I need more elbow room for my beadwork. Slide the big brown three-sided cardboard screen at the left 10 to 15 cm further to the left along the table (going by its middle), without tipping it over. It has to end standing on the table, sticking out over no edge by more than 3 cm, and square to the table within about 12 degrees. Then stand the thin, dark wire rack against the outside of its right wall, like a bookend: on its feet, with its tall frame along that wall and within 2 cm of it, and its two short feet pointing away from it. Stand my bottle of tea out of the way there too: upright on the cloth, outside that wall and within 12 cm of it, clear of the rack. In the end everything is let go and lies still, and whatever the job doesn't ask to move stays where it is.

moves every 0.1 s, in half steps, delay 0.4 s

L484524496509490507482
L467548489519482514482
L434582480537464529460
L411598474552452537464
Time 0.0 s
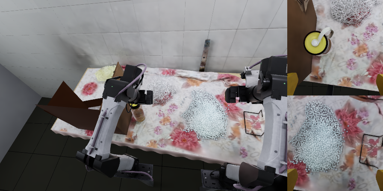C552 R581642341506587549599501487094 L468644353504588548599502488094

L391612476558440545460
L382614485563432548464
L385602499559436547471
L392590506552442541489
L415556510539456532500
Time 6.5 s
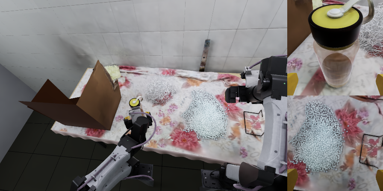C552 R581642341506587549599501487094 L458682354482539590598503518093

L497478508506494499500
L497480508504496500500
L496486504
L498492502
hold
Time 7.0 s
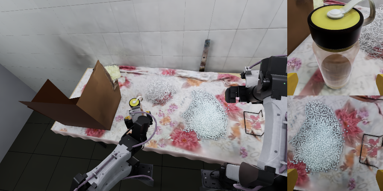C552 R581642341506587549599501487094 L458681354481538590598502520093

hold
hold
L494510523
L488522545
L486538562496502504500
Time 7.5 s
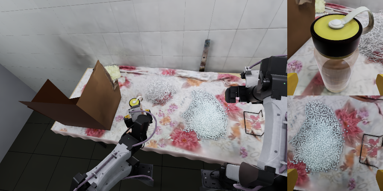C552 R581642341506587549599501487094 L458680355480537591598501521093

L490554563491508507500
L494556547487510507500
L499550530487512507500
L505526514492512503500
L506516503494510503500
L506510499496508500500
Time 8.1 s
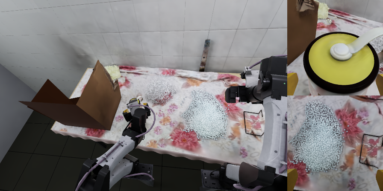C552 R581642341506587549599501487094 L455682367475534591596499527093

L504510500498508500500
L504510500498506500500
L504512498496506500500
L502514498496504502495
L500512496496504502495
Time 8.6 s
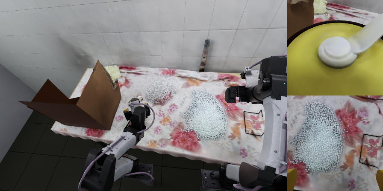C552 R581642341506587549599501487094 L455685370477536590597501524093

L500512496496502500493
L500510496498500500495
L498508496498500500460
L498508496498500500460
L500506496498500500460
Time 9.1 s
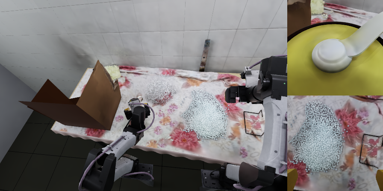C552 R581642341506587549599501487094 L455686370479537591598502522088

L500506496498500500460
L500506496498500500460
L496484502
L493462509
L480454540
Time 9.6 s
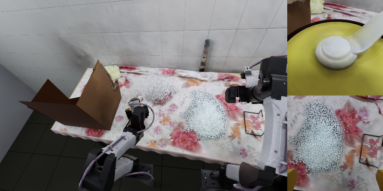C552 R581642341506587549599501487094 L455686370479537591598502521074

L469448575506504499490
L454448613508506501490
L452448635510512501490
L454446649512516501490
L454448651512518501490
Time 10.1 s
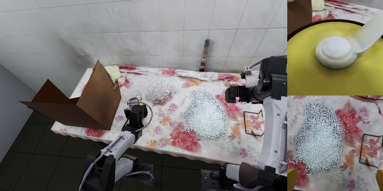C552 R581642341506587549599501487094 L451686373478542588597502523074

L468456626512516501490
L479464602514514501490
L494478567514512501490
L500494544512508501490
L502502526508506501490
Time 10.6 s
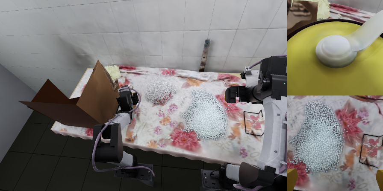C552 R581642341506587549599501487094 L439686395480543588598502522074

L504508520504504502490
L503508514
L501508510
L501506508
L501506508
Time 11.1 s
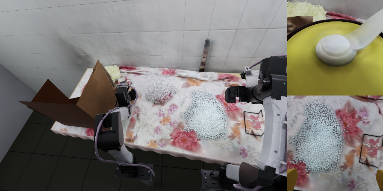C552 R581642341506587549599501487094 L437686405484537591599501517074

L501506508
L501506508
L501506506
L501506506
L501506506
L501506506
L500504502
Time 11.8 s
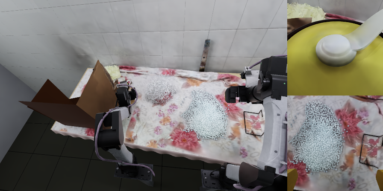C552 R581642341506587549599501487094 L437686405484537592599501517074

L500504500
L500504500
L500504500
L500504498
L500504498
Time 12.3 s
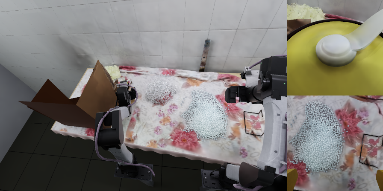C552 R581642341506587549599501487094 L437686406484536592599501516074

L500504498
L500504498
L500504498
L500504498
L500506498
L500508498
L500508498500500500521
L500508498500500500521
L500508498500500500517
L500484498
L500484498
L500486498
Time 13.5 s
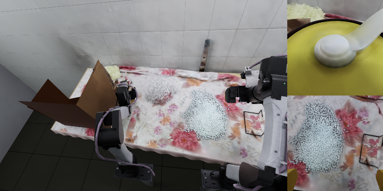C552 R581642341506587549599501487094 L437689406485539591599502516093

L500486498
L500486500
R514522495489486493492 L505474469
R527544487481470488492 L510462439
R546584480464448479485 L512438411502500500500
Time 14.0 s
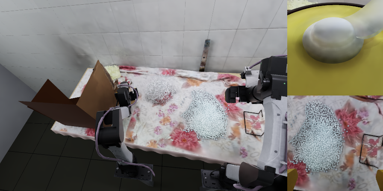C552 R581642341506587549599501487094 L437689406485539591599502516093

R556614473453430472488 L513412402
R561634470447416469485 L503382405498502498500
R567642466447410467491 L494364412490506497500
R573642465448406465487 L493340426488510497500
R575644461446406463491 L493308442498512498500
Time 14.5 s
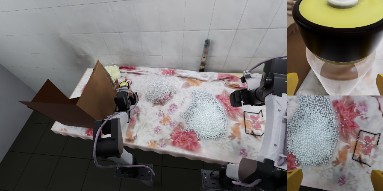C552 R586650339505592540600494500079 L437687394485543589599502516093

R574646459442406463487 L508310439496514498500
R576646455440406463491 L518324430490514497500
R572638451441412467488 L528338431488514497500
R568626449441418469492 L530346433490514497500
R552590457452436476494 L526380455496510498500
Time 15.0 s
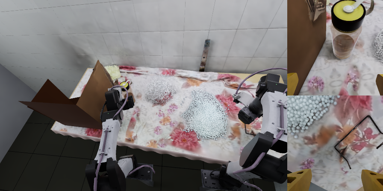C552 R601683333512599509579485559055 L436664369489563577599502512093

R538560460460454484500 L524414476500508500500
R523528472475472488500 L515448493502506500500
R514514481485484493500 L510466501
R507508485490492497500 L506472503506502501500
R505506487494496499500 L506474501506502501500
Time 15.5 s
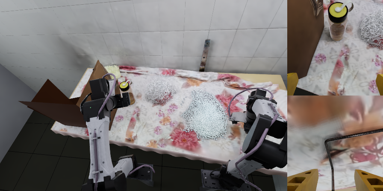C552 R611705328529595491545495589042 L440641355495574567600501506093

R503506490 L506474501506502501500
R503508490 L504474504508502501500
R501506492 L502480502506502501500
R501504494 L502488502
R500502496 L502492502
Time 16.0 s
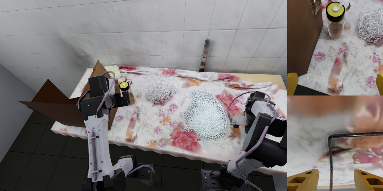C552 R614707326533593488536500593041 L441639354496575566600501505093

hold
hold
hold
R505518493498502498500
R511536489
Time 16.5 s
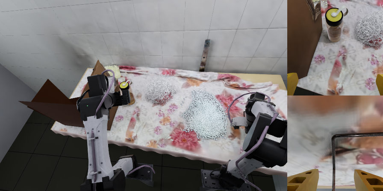C552 R614708325534593486535501594041 L442636354497573568600501504093

R513544485
R511540485
R507524491
R504510496
R500502500500500500493
R500500502500500500493
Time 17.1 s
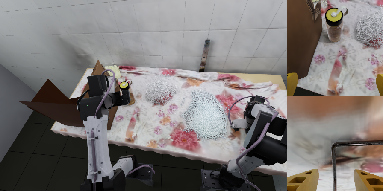C552 R616714324535593486537501593041 L442636354497573568600501504093

R500500502500500500491
R500500502500500500494
R502500502500500500492
R502500502500500500494
R502500502500500500492
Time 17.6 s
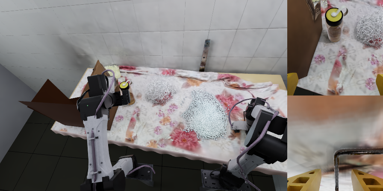C552 R616716323534593485537502593032 L442636354497573568600501504093

R500500502500500500494
R500500502500500500491
R500502502500500500494
R500502502500500500484
R500502502500500500486
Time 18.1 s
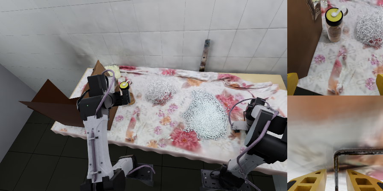C552 R616716323534593485537502593021 L442636354497573568600501504093

hold
hold
hold
R500476500
R498450500
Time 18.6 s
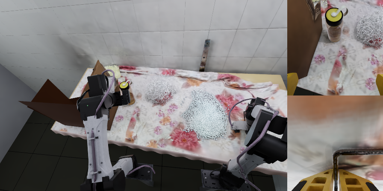C552 R617716323535593485537502593004 L442636354497573568600501504093

R496414498
R494386503508500495496
R501384512515500491496
R506398518519502488496
R503436514515502491496
R501460512511502493496
R501470512511502493496
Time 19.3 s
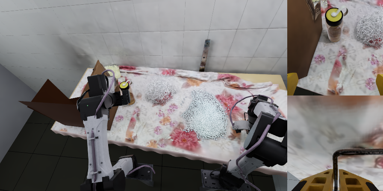C552 R615704320531593479536508593005 L442636354497573568600501504093

R503470512511502493496
R503470512511500493496
R503470512511500493496
R503474512510500495496
R501484508506500497496
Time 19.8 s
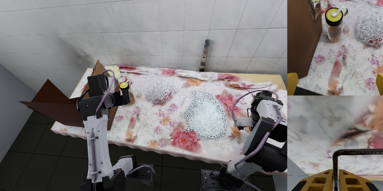C552 R615700320532593481537507593005 L442636354497573568600501504093

R498494502
hold
hold
hold
hold
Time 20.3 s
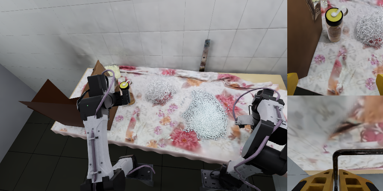C552 R615696321535592485537501593005 L442636354497573568600501504093

hold
R466496501503500508496
R432492502505500516496
R386486507510500525496
R356484507513502535496
R338488507516504541496
R330492506516508543496
R326494504514510545496
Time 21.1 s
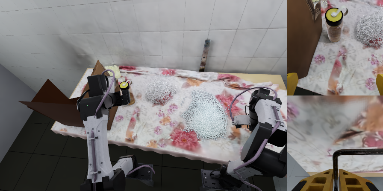C552 R608694321531594486535503594005 L442636354497573568600501504093

R323496498509512549496
R325496496507512550496
R325496494505512550496
R323496496505512550496
R325498498503512550496
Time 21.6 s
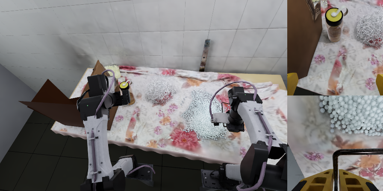C552 R572687325507600499530499596005 L442636354497573568600501504093

R327504502501512550496
R331510500497512549496
R335514499492510547496
R337520499490510543496
R342534503488508539496
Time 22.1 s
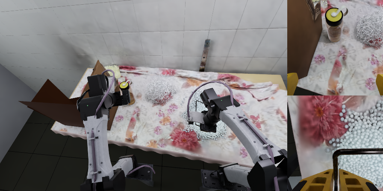C552 R540684327481598509528496596005 L442636354497573568600501504093

R346540504487508537496
R352548510487506535496
R354554512487504533496
R359562515487504531496
R359566519489502531496
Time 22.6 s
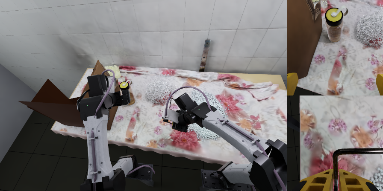C552 R503682333450584519528494596005 L442636354497573568600501504093

R360568525491502531496
R358566531493500531496
R353558536497500532496
R351550540501498532496
R351552540501498532496
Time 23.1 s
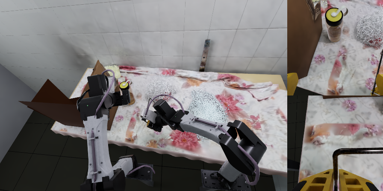C552 R466689341427564523529499596005 L442636354497573568600501504093

R351554542503498532496
R361558541503500532496
R369562538503500530496
R400564531500500518496
R428564525497502508496
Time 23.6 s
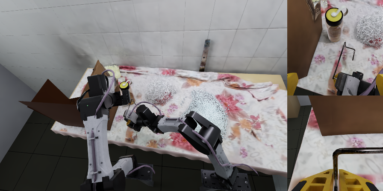C552 R436696349413543524527500596005 L442636354497573568600501504093

R450556519
R457550518
R475546510
R491542507
R501538506
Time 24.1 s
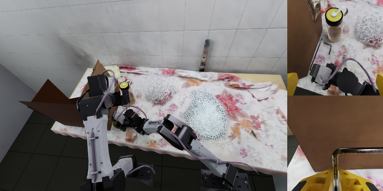C552 R411704356406526523525503597005 L442636354497573568600501504093

R501534508
R503534508
R503532506
R502520504
R502510504
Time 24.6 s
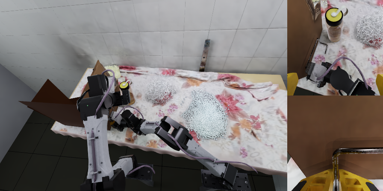C552 R408706356406526523525503597005 L442636354497573568600501504093

R502508502
R502508500
R502508500
R502508500
R502508500
